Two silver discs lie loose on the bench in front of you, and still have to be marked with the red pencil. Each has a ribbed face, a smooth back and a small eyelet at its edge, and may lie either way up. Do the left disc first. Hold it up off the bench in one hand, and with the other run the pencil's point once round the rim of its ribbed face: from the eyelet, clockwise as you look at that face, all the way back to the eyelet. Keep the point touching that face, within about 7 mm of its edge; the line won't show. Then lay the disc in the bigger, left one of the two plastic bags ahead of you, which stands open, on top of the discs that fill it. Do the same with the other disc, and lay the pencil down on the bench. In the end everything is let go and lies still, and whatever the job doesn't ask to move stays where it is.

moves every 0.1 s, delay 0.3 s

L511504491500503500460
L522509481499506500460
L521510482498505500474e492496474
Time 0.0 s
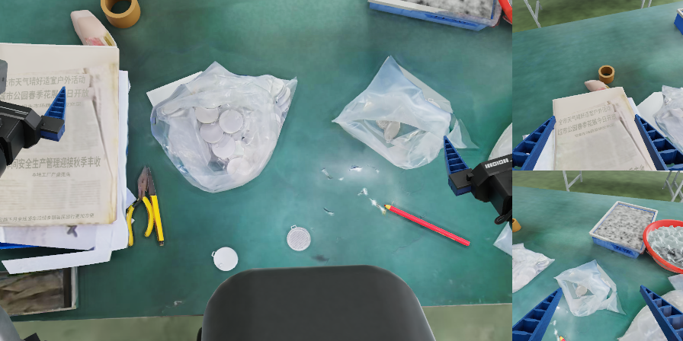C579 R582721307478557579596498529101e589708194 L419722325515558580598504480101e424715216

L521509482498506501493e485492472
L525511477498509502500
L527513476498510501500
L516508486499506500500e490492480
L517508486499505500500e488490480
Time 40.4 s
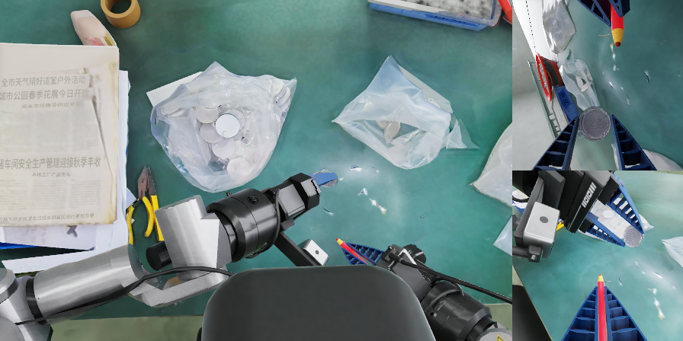C579 R538756267434553554565504576007e593688171 L531755294570559539448580471041e422709239

L503497499
L503497499
L503497499
L503497499
L502497499
L502498499
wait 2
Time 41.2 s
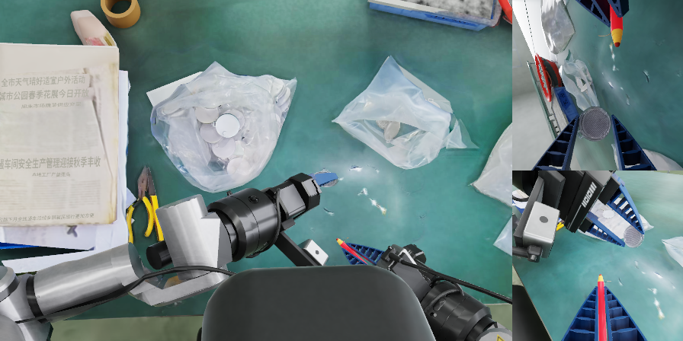C579 R538756267434553554565504576007e593688171 L531754294570559539448581471041e422708240

R499499500e500501501
R498498502498500502494e499504502
R495497505496501504494e497508504
R495496510496502504494e495511506
R494494511494502505494e493514508
R493493513492503506494e491516510
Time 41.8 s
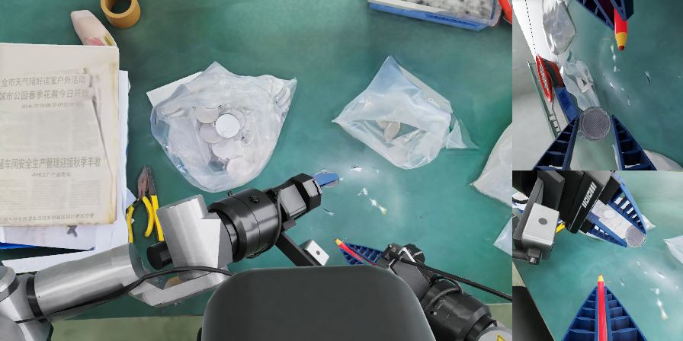C579 R537755268433553552566509575007e592690172 L531754294571559539448581471041e422708240

R494493515492504505494e490518511
R495493515490505505494e489518513
R496494516489506506494e489519515
R497494517489507505494e488519516
R499495516487508504494e487518516
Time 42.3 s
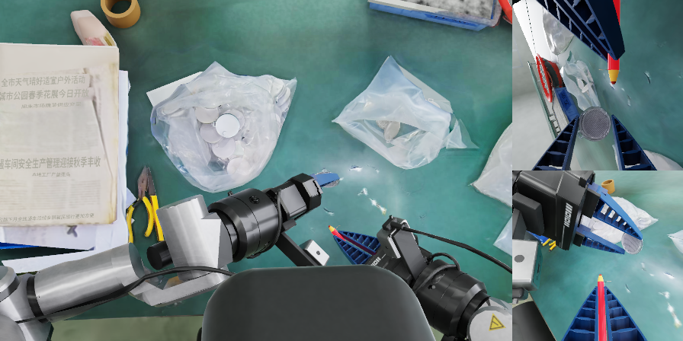C579 R534753273431555548569528567007e588697177 L531754294571559539448581471041e422708240

R500495515487509504494e487517517
R502495515488509503494e487516516
R503496514489509503494e488514516
R503495513490510503494e489512514
R503497510490509502494e490510512
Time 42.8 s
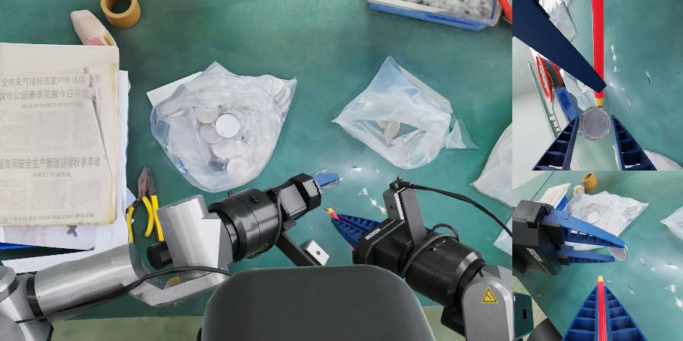C579 R534752279434561543574549546007e583706184 L531754294571559539448581471041e422708240

R502497509492508502494e491508511
R502497507495506502494e493506508
R501498504497503501494e496503504
R501499502e499501502
hold
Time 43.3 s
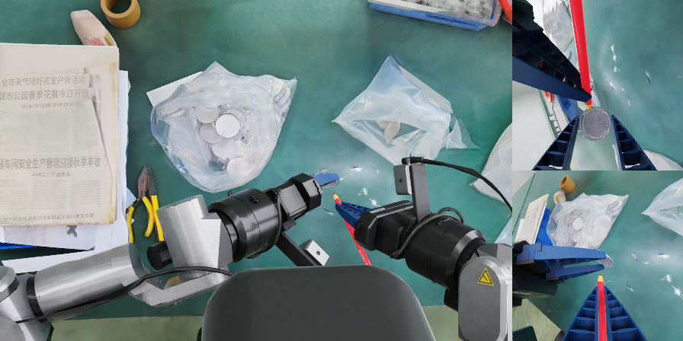C579 R535751284437565542577558525007e578711190 L531754294571559539448581471041e422708240

hold
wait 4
R496498506e499503506
R489495517e498507518
R485493519e498508521
R490495511e499504511
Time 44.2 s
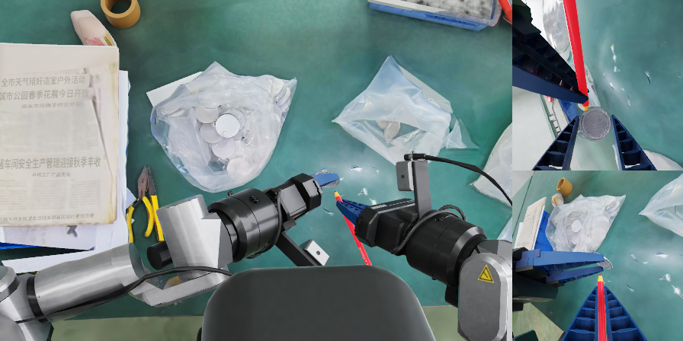C579 R536751285438566542578558523007e577712192 L531754294571559539448581471041e422708240

R496499502
hold
hold
hold
hold
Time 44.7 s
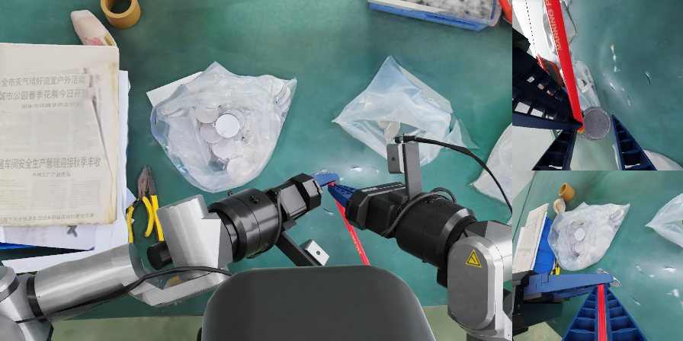C579 R532749290438566542578559524007e578714198 L531754294571559539448581471041e422708240

hold
R500501500
R500501501
R500500502e519494500
R500500502e525492501
R501501500
R500501500
R500500501e513495501
R500500502e515495502
hold
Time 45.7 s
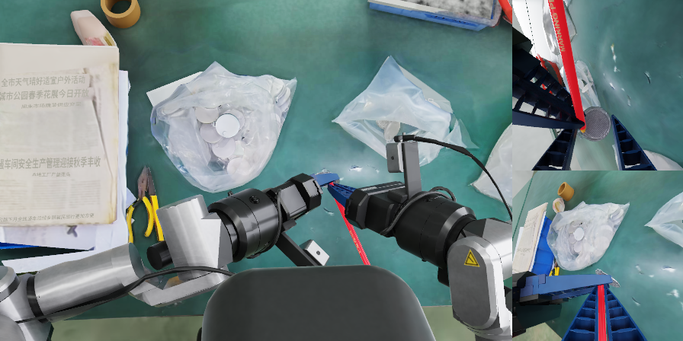C579 R532749291438566542578558523007e584712198 L532754294571559539448581471041e422708240

R500501502
R500500500
hold
hold
hold
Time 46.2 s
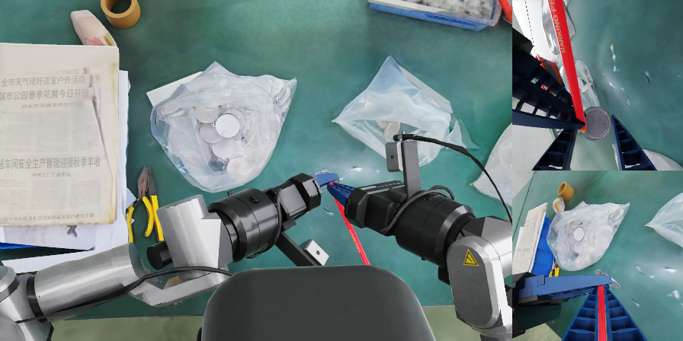C579 R532749291438566542578559524007e587711199 L531754294570559539448580471041e422708240

hold
R500499501
R500499502
R500499502
R500499502
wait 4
R502499500e500499498
R504499499e501498497
R505500498e502498496
R504500499e501498497
R502500499
hold
hold
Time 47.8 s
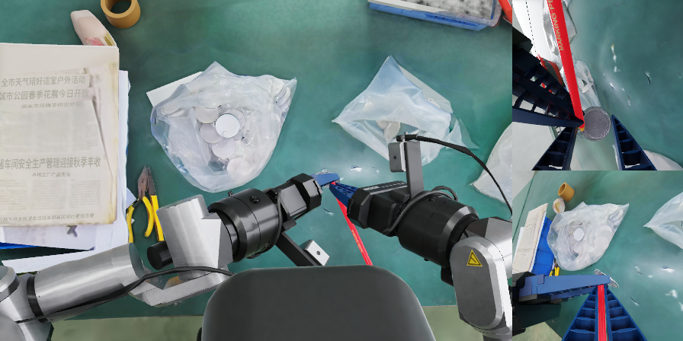C579 R533749291437566542577559524007e587710198 L532754294571559539448581471041e423708240

hold
R504502499
R507504499
R508506498
R508506497
R507507497
R506508496
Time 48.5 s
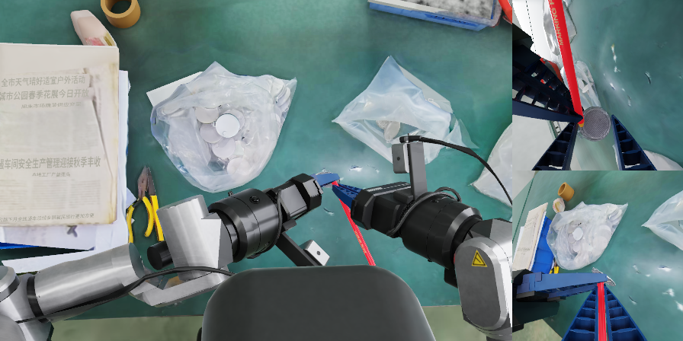C579 R534750290437565542577559524007e588710197 L532754294571559539448581471041e423708240

R504509496
R503509496
R500509496
R499511495
R497510496
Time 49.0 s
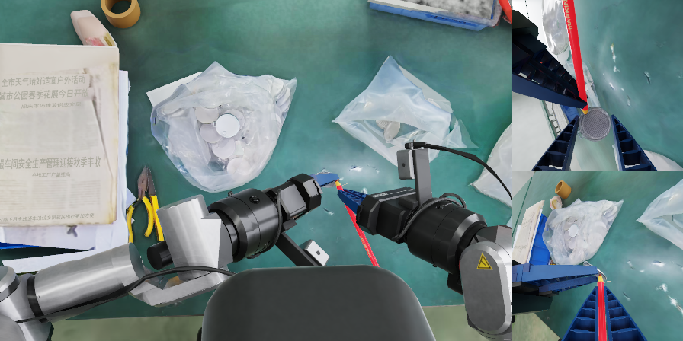C579 R536752289437565543577558525007e588709195 L531754294570559539448580471041e423708240

R496509497
R494507497
R492506498
R491504499
R490502500
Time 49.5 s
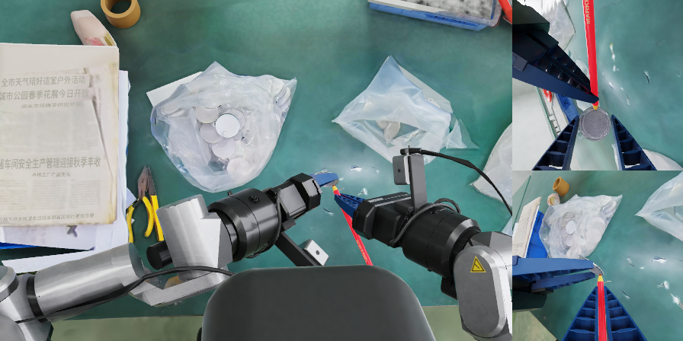C579 R535756287438566543578558524007e586709194 L531754294570559539448580471041e422708240

R491499502
R491496503e502501504
R491495504e503500505
R492495504
R494493504
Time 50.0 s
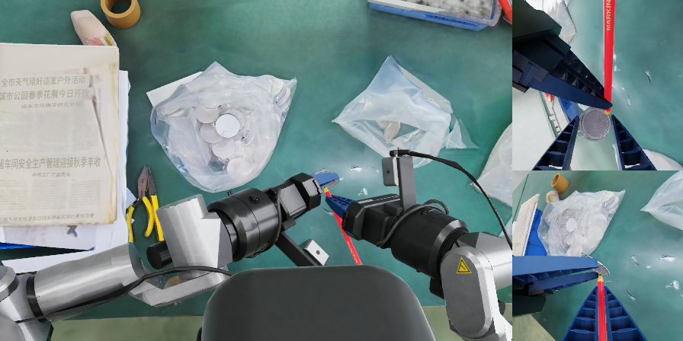C579 R531757288438566542578559523007e584710194 L531754294571559539448581471041e422708240

R495491505
R496491505
R498492505
R500492504
R502492504
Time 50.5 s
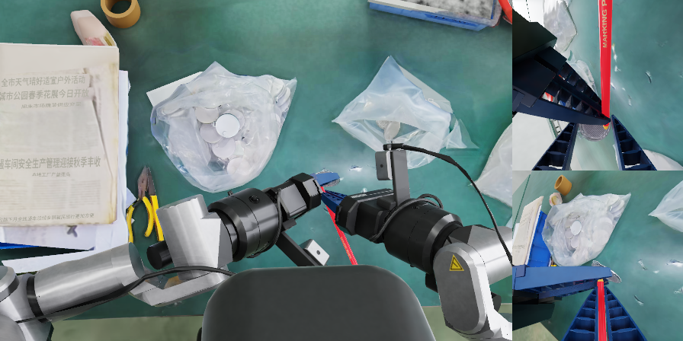C579 R529754289438566542578559523007e585711197 L532754294571559539448581472041e422708240

R504492504
R506492504
R507494503
R506497502
R506498501
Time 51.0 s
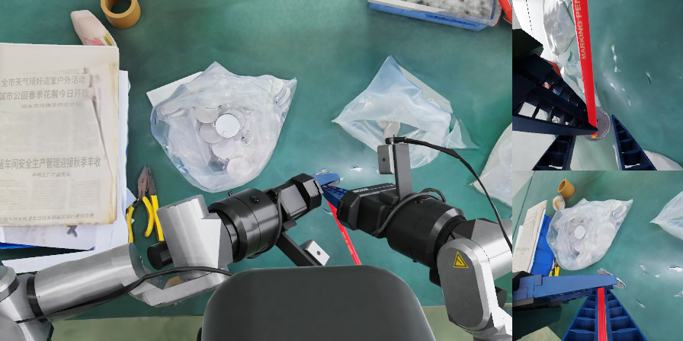C579 R530750291437566542577559524007e586711198 L532754294571559539448581471041e423708240

R504499501e508496500
R505500500e508496499
R505501500
R506501499
R505501499
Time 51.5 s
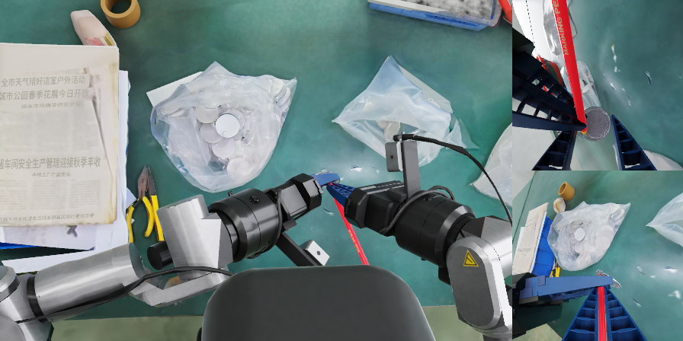C579 R532749291437566542577559524007e589710199 L532754294571559539448581471041e423708240

R503501500
hold
hold
hold
R501500497 L498500502
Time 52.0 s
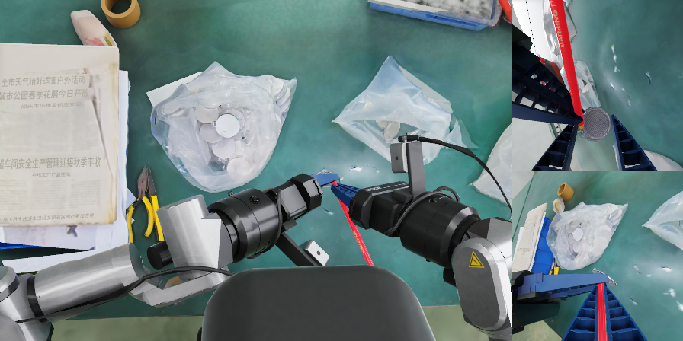C579 R533749291437566542578559524007e590709198 L532754294571559539448581471041e422708240

R502499494 L496499503
R501498492 L494498506
R501497493 L493497507
R501498494 L495496507
R500499497 L496497506
L497497505
L496497505e498500498
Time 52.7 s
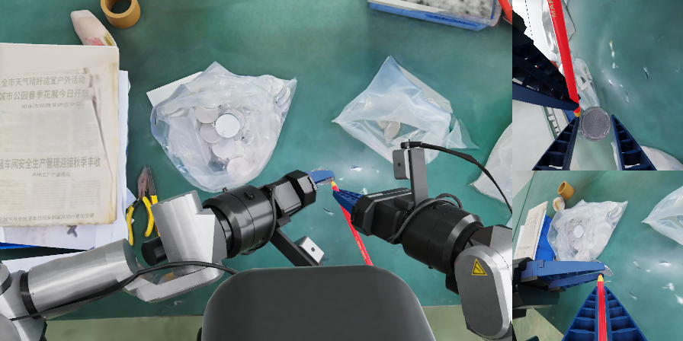C579 R534749288438566542578558524007e590708196 L529754296570560539448580471041e421707241

L496497506
L496498505
L498499503
L499499503
L500499502
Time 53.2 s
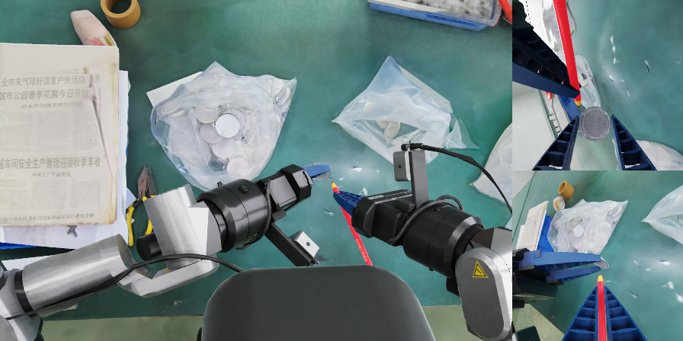C579 R534748287438566542578558524007e590708195 L527753297571559539448580471041e420706241

L500498502
L500498502
L500498502
L500499502
L500499502
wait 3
R503504502502500498494e498500497
R509516507506501493494e494501494
R517531511509502487494e489502491
R521541511511500482494e484502489
R523545508512498479494e482503488
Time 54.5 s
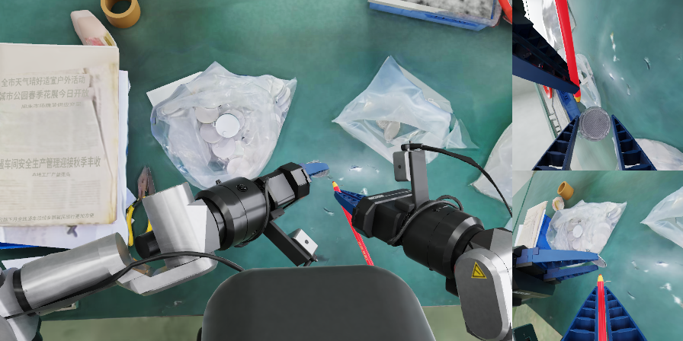C579 R536751289441567546581553526007e589708194 L527753298571559539448581471041e419706241

R521543503512496477494e481502487
R516538498510494478494e482501488
R510528496507494483494e485501491
R505517496504496490494e491500494
R501507497501498496494e496500498
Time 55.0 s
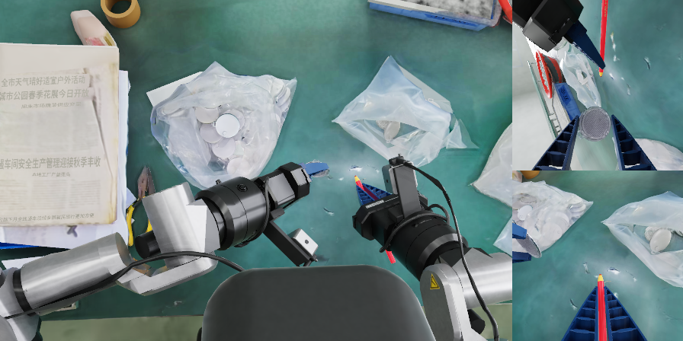C579 R548772294467573560592510539007e581709189 L527753298571559539448581471041e419706241

R500502498
hold
hold
hold
L494499502496496497490
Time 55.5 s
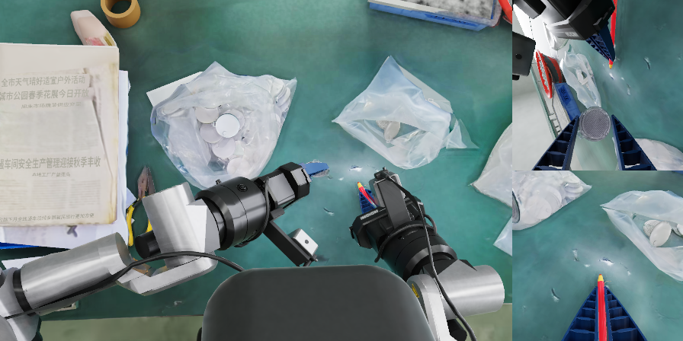C579 R549776293471574561591500542007e578709186 L527753298571559539448581471041e419706241

L489499505492491495490
L484500507489488495490
L483500507488487494490
L482499509488487493490
L482500508487487493490
L481500509488487494490
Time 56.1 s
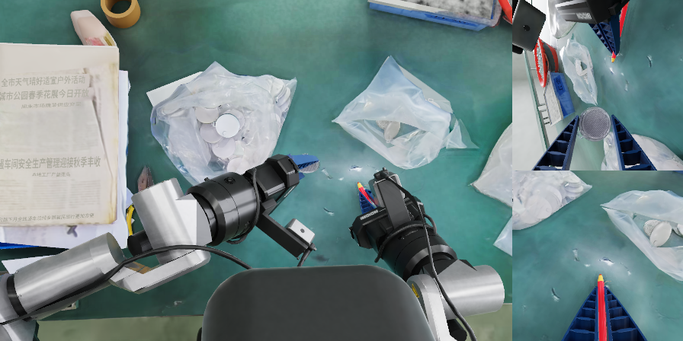C579 R549776292471574561590500543007e578709186 L522752301569559542461579453041e418706238

L481500508488487494490
L482500508487487494490
L482500508487487494490
L481501509488487494490
L480502508488487494490
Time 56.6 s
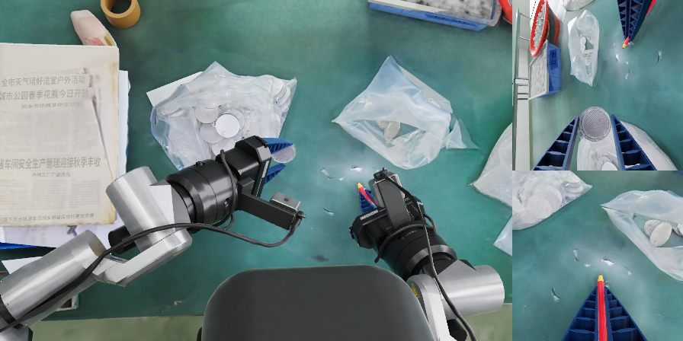C579 R549776292471574561590500543007e578709186 L513752306566561544484568429041e416707235

L480503508488487494490
L481503509487487494490
L481504509487487494490
L481503509488487494490
L482505508488486494490
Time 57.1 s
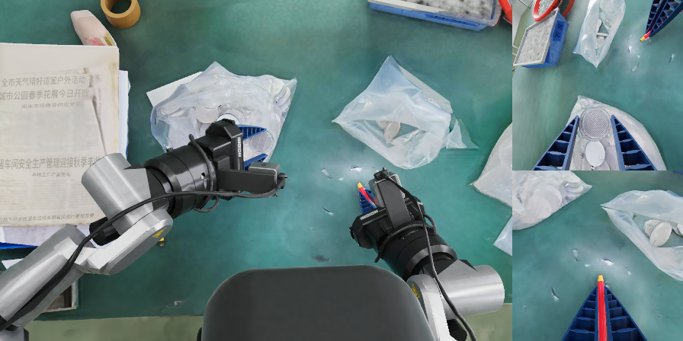C579 R549776292471574561590500543007e578709186 L503752311563564545510550414041e415707233

L482505508487486493490
L483507507487487493490
L483509508488487494490
L486512506487487494490
L488513505488488494490
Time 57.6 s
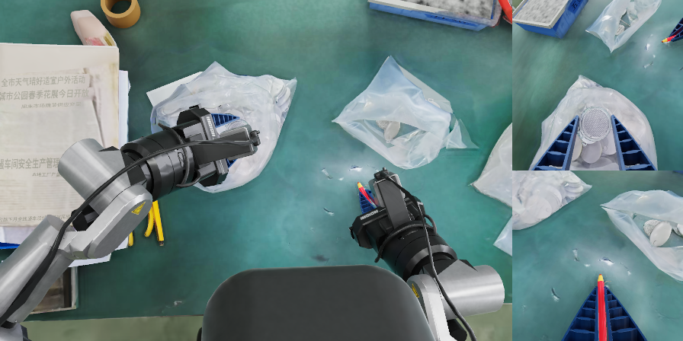C579 R549776292471574561590500543007e578709186 L494754316559567545536528411041e415707232

L493509503493493496490
L497509501493493497490
L499510499492492496490
L499510499493493496490
L499507499495495497490
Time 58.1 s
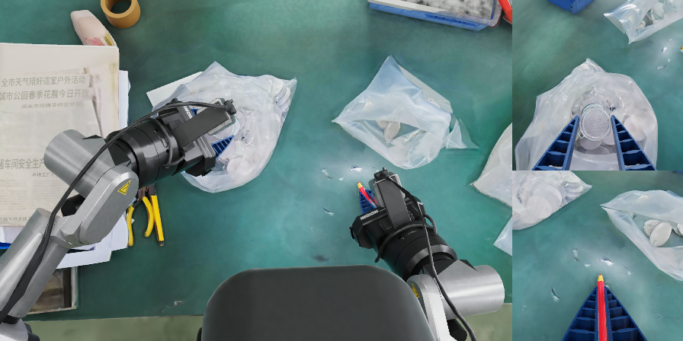C579 R549776292471574561590500543007e578709186 L489759319557570544554508416041e416708233

L500506499498498499490
L500506499
L500507498
L501508497
L501508497
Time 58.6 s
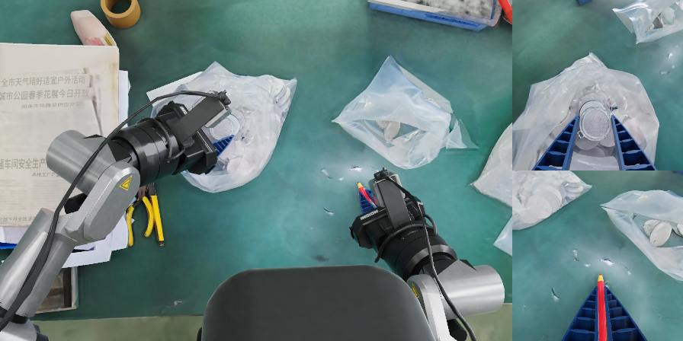C579 R549776292471574561590500543007e578709186 L488762319556570543560501420041e418709232

L501505497
L502503497e505503498
L502502498e505503498
hold
hold
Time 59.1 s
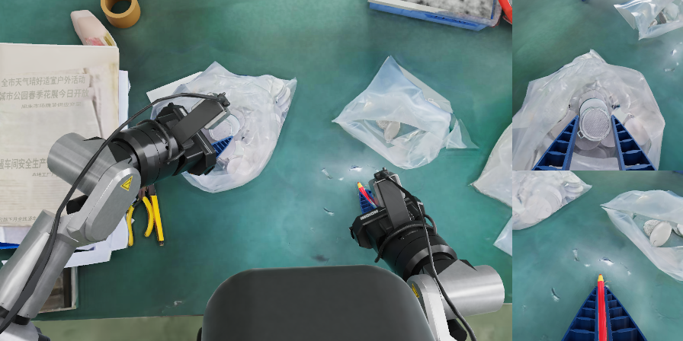C579 R549776292471574561590500543007e578709186 L488765319557570543560501420041e419709232

L500501498
L500501498
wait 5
L500502500
L500504500
L500505500
L501504499
L501504499
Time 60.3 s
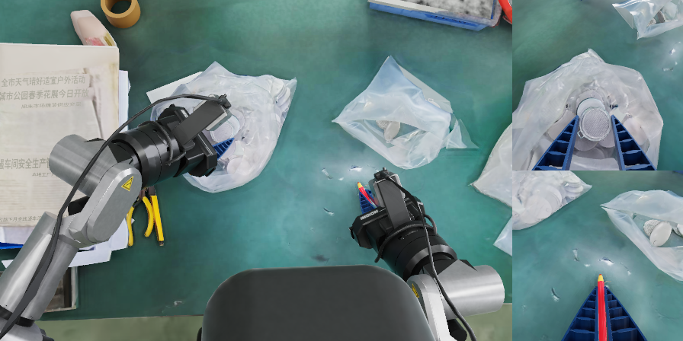C579 R549776292471574561590500543007e578709186 L488765319556570543560501420041e420710231

L501505499
L501505499
L501505499
L500500500
L500500500
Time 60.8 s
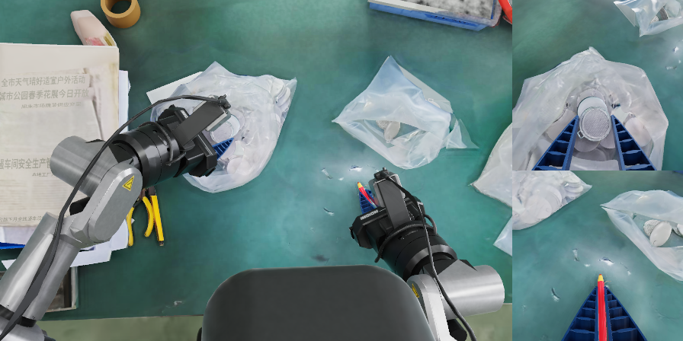C579 R549776292471574561590500543007e578709186 L488767319556570543560501420041e420710231

hold
hold
hold
hold
R500503500 L500501500501500500514
